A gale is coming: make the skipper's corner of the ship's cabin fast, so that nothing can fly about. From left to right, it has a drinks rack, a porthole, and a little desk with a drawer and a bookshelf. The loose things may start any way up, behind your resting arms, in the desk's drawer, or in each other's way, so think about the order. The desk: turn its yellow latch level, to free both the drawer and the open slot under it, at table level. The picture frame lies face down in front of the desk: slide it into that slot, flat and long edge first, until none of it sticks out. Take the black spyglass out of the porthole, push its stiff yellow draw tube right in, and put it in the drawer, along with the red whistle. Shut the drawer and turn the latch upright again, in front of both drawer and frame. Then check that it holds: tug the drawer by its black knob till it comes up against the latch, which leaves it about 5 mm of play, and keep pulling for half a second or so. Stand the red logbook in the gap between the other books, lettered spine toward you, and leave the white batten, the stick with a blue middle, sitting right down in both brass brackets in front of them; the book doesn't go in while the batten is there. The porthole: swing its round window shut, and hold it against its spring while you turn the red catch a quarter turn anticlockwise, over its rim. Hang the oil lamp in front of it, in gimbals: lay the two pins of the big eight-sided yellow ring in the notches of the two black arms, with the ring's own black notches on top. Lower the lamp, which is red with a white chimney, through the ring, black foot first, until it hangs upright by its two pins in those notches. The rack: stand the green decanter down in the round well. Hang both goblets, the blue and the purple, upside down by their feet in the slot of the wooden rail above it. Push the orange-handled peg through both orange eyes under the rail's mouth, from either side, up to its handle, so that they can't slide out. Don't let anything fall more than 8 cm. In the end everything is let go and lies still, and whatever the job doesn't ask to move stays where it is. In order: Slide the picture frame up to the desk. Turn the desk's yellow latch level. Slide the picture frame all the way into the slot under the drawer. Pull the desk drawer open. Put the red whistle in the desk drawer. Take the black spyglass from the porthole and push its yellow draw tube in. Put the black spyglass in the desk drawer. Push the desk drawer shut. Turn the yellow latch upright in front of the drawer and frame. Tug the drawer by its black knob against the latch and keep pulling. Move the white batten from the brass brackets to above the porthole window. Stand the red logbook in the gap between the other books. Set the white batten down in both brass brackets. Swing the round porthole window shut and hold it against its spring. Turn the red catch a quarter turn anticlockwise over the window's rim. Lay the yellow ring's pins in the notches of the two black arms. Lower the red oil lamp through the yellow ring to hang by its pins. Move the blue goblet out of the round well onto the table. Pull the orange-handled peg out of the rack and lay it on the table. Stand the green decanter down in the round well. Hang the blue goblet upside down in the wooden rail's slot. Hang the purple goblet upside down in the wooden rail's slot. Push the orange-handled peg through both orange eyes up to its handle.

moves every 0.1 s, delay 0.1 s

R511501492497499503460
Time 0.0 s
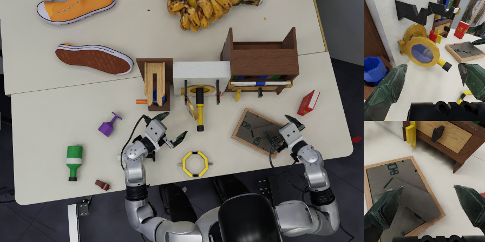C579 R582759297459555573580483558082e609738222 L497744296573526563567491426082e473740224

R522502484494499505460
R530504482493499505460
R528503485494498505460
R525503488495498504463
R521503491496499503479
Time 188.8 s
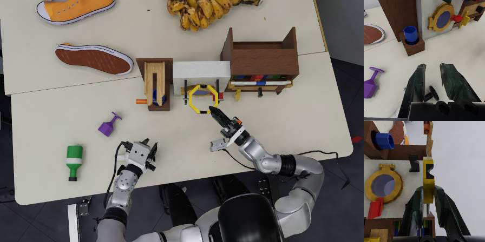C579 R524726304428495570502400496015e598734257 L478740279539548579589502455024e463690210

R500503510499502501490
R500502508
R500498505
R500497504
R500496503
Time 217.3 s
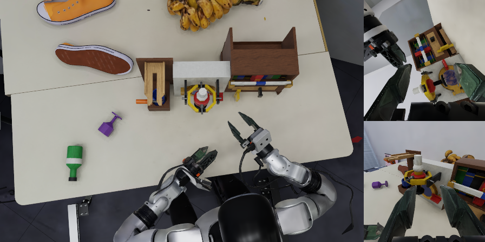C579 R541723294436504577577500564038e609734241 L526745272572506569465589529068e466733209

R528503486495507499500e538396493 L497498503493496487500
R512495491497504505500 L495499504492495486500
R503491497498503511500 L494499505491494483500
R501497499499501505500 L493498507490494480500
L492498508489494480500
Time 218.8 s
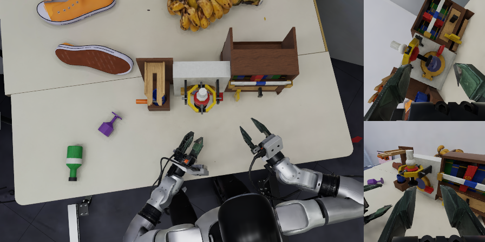C579 R550724291442508581581501558038e619708239 L513743283549487586543590489068e471740208

L482502515492496478500
L481503515492496478500
Re499494502 L479504516493495478500
Re499494502 L479504516493495478500
L478505517493495479500
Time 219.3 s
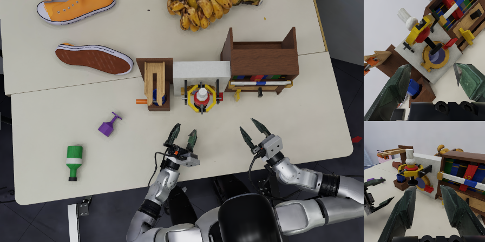C579 R550724291442509581581501559038e619708239 L505745290537484592570570484068e473742210

L477506517493495479500
L477507517494494478500
L476508517495494478500
L475509517496493478500
L474510517496493478500
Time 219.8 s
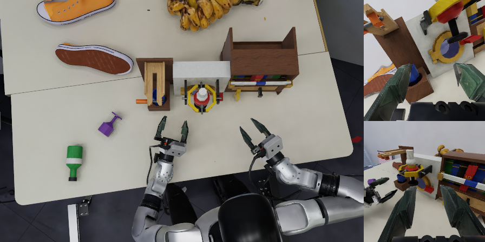C579 R549724291442508581581502559038e619707239 L495749298523483596590542486068e476745214

L476510516497493480500
L478509514497494483500
L483507512498495486500
L487505510499496489500
L491503509500497491500
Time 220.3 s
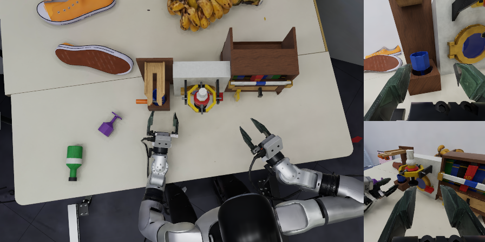C579 R549724291441508581581502559038e618707239 L486754304508484598599516495068e480747219

L493502508500498493500
L495501507500498495500
L496501506500498495500
L497501506500499495500
L497501506501499495500
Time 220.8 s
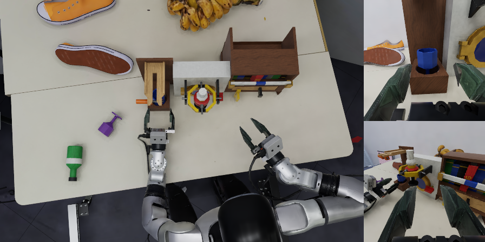C579 R549724291441508581581502559038e618707239 L482756307502486599600506499068e482748222

L498499505501500497500
L500498503
Re499495502 L502497501
Re499495502 L502497501
L503497501
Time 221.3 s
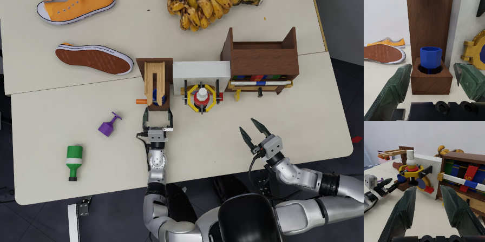C579 R549723291441508581581501559038e618706240 L481757308500486599600502501068e483748224

L503497501
L502498501
L502498501
hold
hold
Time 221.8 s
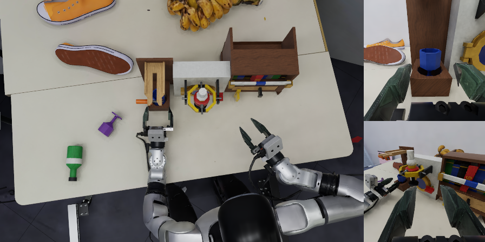C579 R549724290441508581581502559038e618706240 L481756308500485599600503500068e483748224

hold
hold
hold
L500498509501499499500
L499497517
L498498518
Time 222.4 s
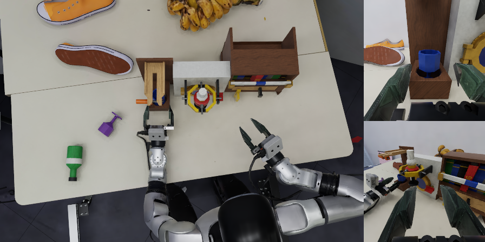C579 R549724290441508581581502559038e618706240 L482755310500484599600502500068e484747226

L496501514
L497501512
L497501511
L497500509
L498501505
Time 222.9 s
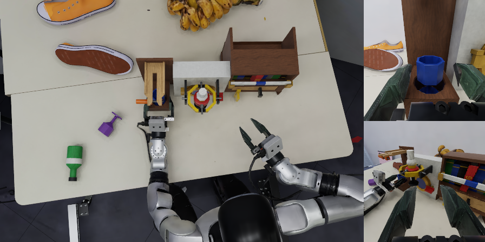C579 R549724290441508581581502559038e618706240 L482755317500484599600502500068e487746233

L499500505
L499499507
L499498509
L499500506
L499501503
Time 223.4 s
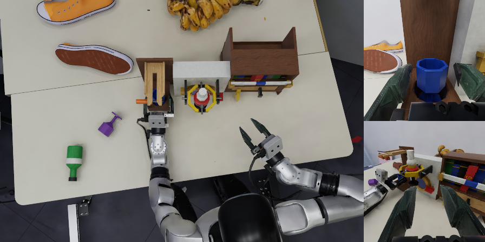C579 R549724290441508581581502559038e618706240 L481754320500484599600502500068e488744237

hold
L500499501501500500460
L500498501501500500460
L500499500501500500472
L500499500500500500485
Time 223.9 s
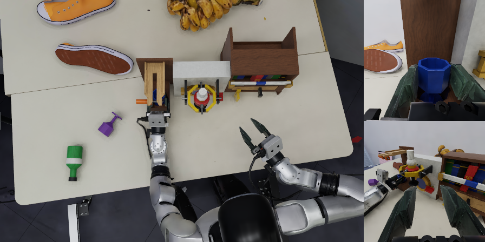C579 R549724290441508581581502559038e618706240 L481755320500484599600502501042e489744238

L500499500500500500485
L501499500500500500485
hold
hold
hold
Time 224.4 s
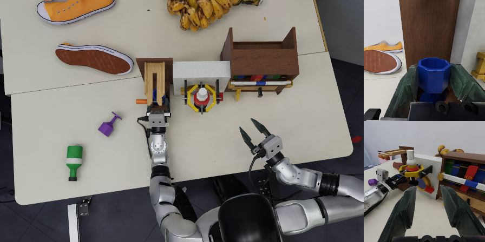C579 R549724290441508581581502559038e618706240 L482754320500483599600502500042e488744237

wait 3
L500488500
L500476500
L503466500
L506464501
L511472488502503498490
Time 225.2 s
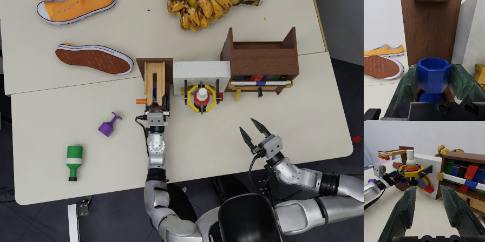C579 R549724290441508581581502559038e618706240 L481747320500484599600503501042e484744233

L517481475503505498490
L516487475503505498490
L518489474504506498490
L519495471504506498490
L521498467504506499490
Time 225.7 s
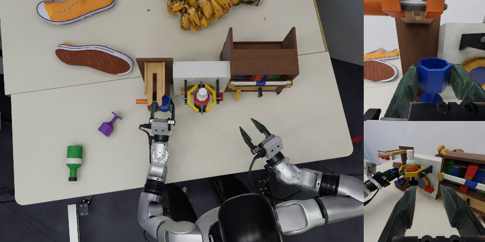C579 R549724290441508581581502559038e618706240 L487742310507482598600501494042e479745224

L524498468505506500490
L525501469505505500490
L524504470504505500490
L525506471503503501490
L525508474501501501490
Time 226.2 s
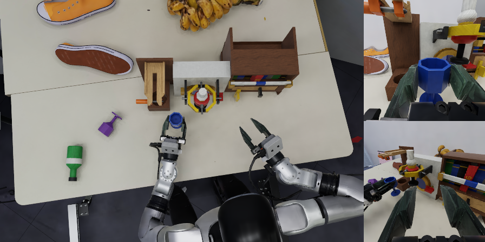C579 R549724290441508581581502559038e618706240 L497745297514479597599500485042e480748212

L523508478
L519506482500499501490
L514507485499498501490
L511507487498498501490
L508508490498498501490
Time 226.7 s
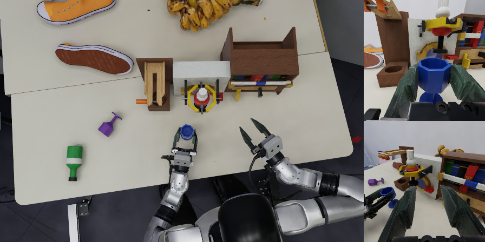C579 R549724290441508581581502559038e618706240 L506749288514481597599501486042e484749206

L506507492498498501490
L506506493
L505506493498498501490
L505506493
L505506493498498500490
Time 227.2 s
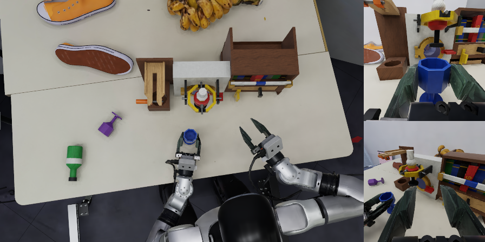C579 R549724290441508581581502559038e618706240 L508752285512483598599503489042e486750203

L505505494
L503503495
L502501497
L502501498
L501501498
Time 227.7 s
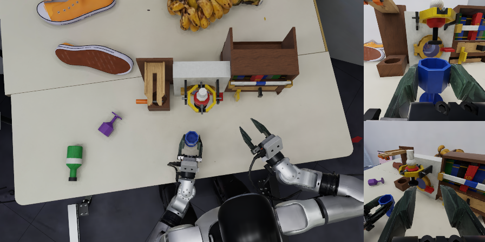C579 R549724290441508581581502559038e618706240 L509753284510485598599502490042e487750202

L501501498
hold
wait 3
L500503500500501500490
L500506500501502500490
L500508500
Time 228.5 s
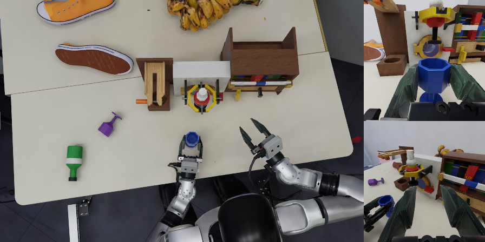C579 R549724290441508581581502559038e618706240 L510753283510485598599502490042e487750202

L500508500
L500508501
L501506501
L501503501
hold
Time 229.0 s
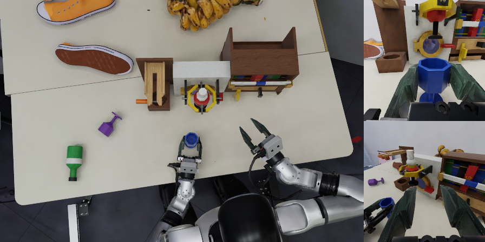C579 R549724290441508581581502559038e618706240 L509756283511484598599502490042e488750202

L501500500500501500514
L501500500500501500513
L500501500500501500509
L500501501
hold
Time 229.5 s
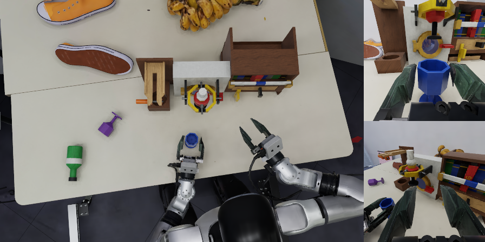C579 R549724290441508581581502559038e618706240 L510756283512484598599502489053e488750202

hold
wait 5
L499502490
L498503480
L497502473
L499498473
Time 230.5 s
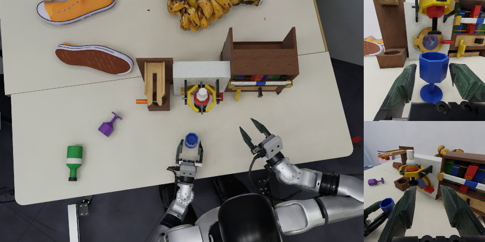C579 R549724290441508581581502559038e618706240 L509758279512486598599502488053e487749199

L490487476503499507478
L481476479504498514478
L475467489505498520488
L474465498505497522500
L475467505504497523500
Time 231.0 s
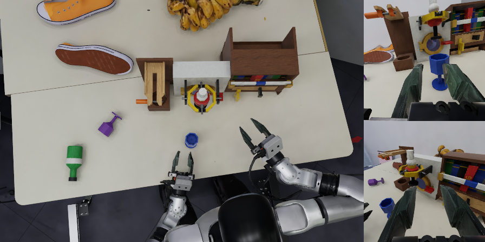C579 R549724290441508581581502559038e618706240 L502752270514486598597519489032e481742191

L475470508503497523500
L475474511502497523500
L476477513502498523500
L477479515501498523500
L477480517501499523500
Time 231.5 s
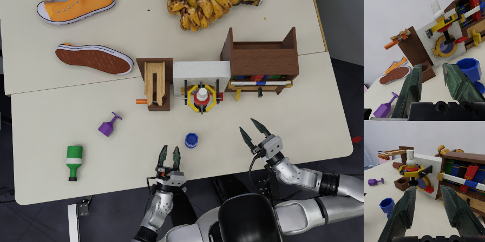C579 R549724290441508581581502559038e618706240 L493740274518489598584553491032e471733192

L477481517501499523500e488486509
L477483517501499523500e490487509
L477484516502498523500
L477485516502498524500
L476486516503498525500
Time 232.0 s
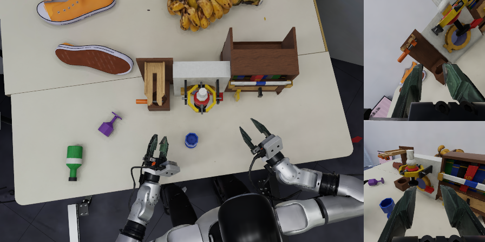C579 R549724290441508581581502559038e618706240 L485734281521496598562577490032e465726196

L476485516503498525500
L476486515504497525500
L476485514504497525500
L477485512505497524500
L479486511505497521500
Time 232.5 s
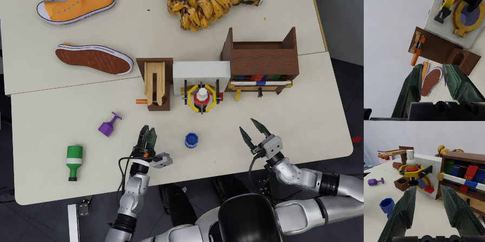C579 R549724290441508581581502559038e618706240 L478729287521501598532594492032e462721201

L483487509505497517500
L486488508505497513500
L488490508504497511500
L488490508504497510500
L489490508503497509500
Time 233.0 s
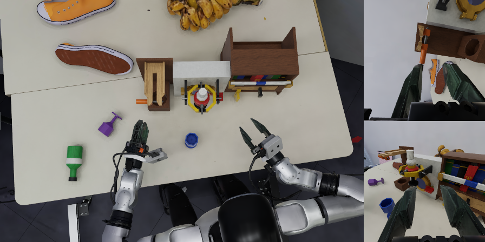C579 R549724290441508581581502559038e618706240 L474727290519501598513599496032e460718204

L489490507503497509500
L490490507504497509500
L491491505503497507500
L492492503503498504500
L493493502502498502500
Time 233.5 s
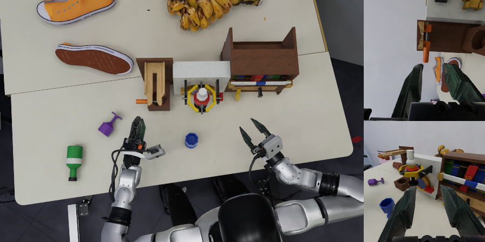C579 R549724290441508581581502559038e618706240 L472726292518502598503600498032e460718205

L494492502503499502500
L495492501503499502500
L495491501503499502500
L496491501503499501500
L497495501
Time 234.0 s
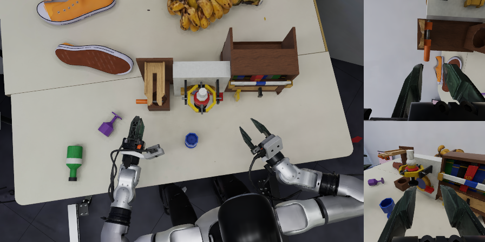C579 R549724290441508581581502559038e618706240 L472725292517501599502600499032e460718205

L498498501
hold
hold
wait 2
L502498509500499502500
L504497517500499504500
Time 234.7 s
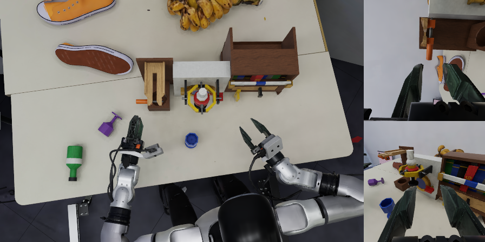C579 R549724290441508581581502559038e618706240 L471723293517499599502600501032e460718206

L504501518498499504500
L502508514497499503500
L501508512497499502500
L501506511
L501505509
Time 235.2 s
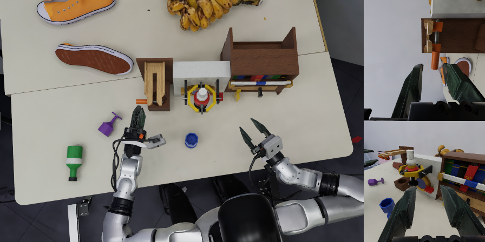C579 R549724290441508581581502559038e618706240 L473722300517499599498600502032e460721212

L501505506
L501504506
L501503507
L501503508
L501503507
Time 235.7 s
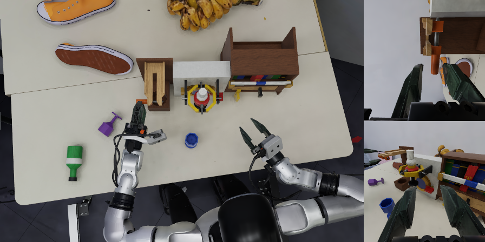C579 R549724290441508581581502559038e618706240 L473722303516500599497600501032e461723215

L501503504
L501502501
L502502500499500500468
L502502500499500500468
L502501500499500500482
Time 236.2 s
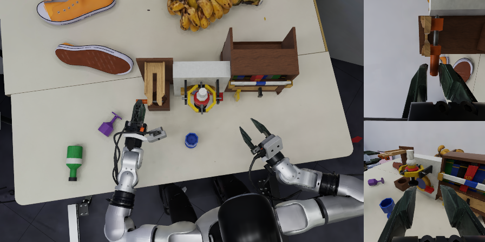C579 R549724290441508581581502559038e618706240 L473723305515500599497600500015e461723217

L503501500500501500488
L502501500500501500488
L501501500500501500488
hold
hold
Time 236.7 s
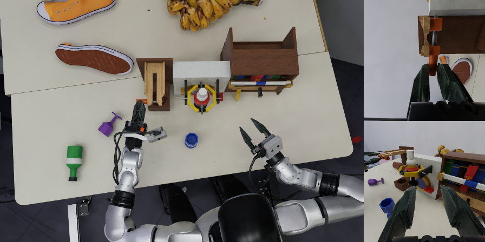C579 R549724290441508581581502559038e618706240 L473723305515501599497600500012e461723217

hold
hold
L498500500
L495500500
L493499500
L490499500
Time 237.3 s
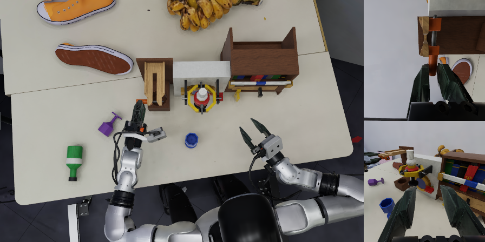C579 R549724290441508581581502559038e618706240 L473723305517500599497600500012e461723217

L488499500
L487499500
L487499500
L486499500
L487499500
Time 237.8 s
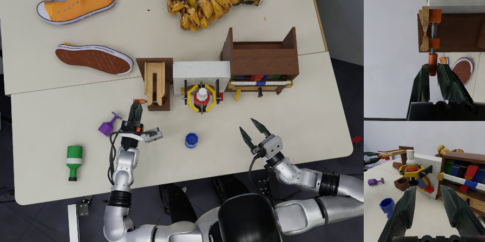C579 R549724290441508581581502559038e618706240 L470723305518500598497600500012e461722217

L486499499
L486499500
L486499500
L486499500
L486499499
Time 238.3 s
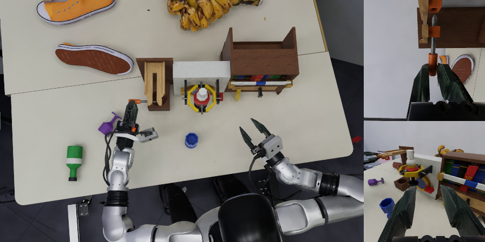C579 R549724290441508581581502559038e618706240 L467723305518500598497600500013e461722217

L486499499
L486499500
L486499500
L486499500
L487499499
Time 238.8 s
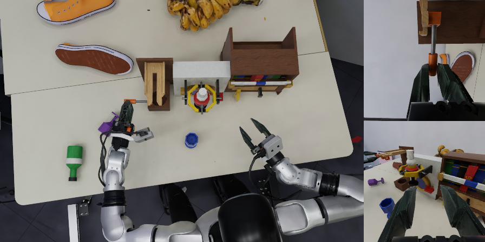C579 R549724290441508581581502559038e618706240 L464723305518500598497600500013e461721217

L486499499
L487499499
L490499500
L493497500
L494496500
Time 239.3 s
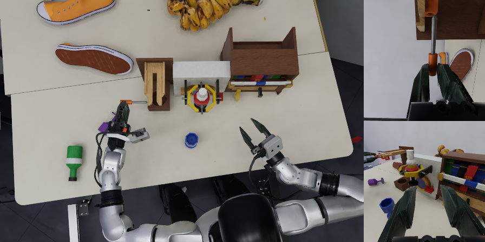C579 R549724290441508581581502559038e618706240 L461724304518502598497600499013e460721218

L495496500
L495496500
L494496500
L495496500
L497497500
L499498500
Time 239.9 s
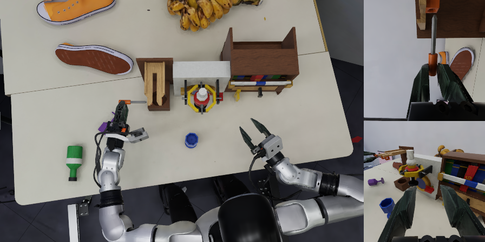C579 R549724290441508581581502559038e618706240 L460724304517501599497600499013e460720218

L499498500
hold
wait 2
L498512493493497499490
L495524485487495497490
L497530482481494495490
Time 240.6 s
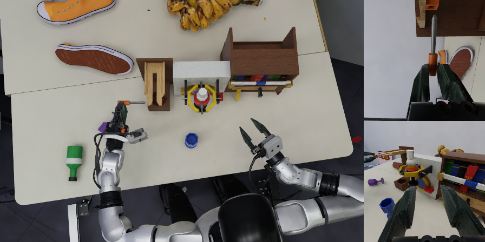C579 R549724290441508581581502559038e618706240 L459726303514505599497600495013e460720216

L498528484480494494490
L500526486479494494490
L501526486479494495490
L503525486478494495490
L504525486478493495490
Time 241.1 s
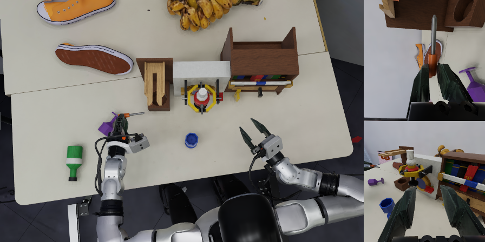C579 R549724290441508581581502559038e618706240 L458736297506534594506594466013e459715211

L505525486478493494490
L505524485477493495490
L506524484477494495490
L506524482476494495490
L507524480476494495490
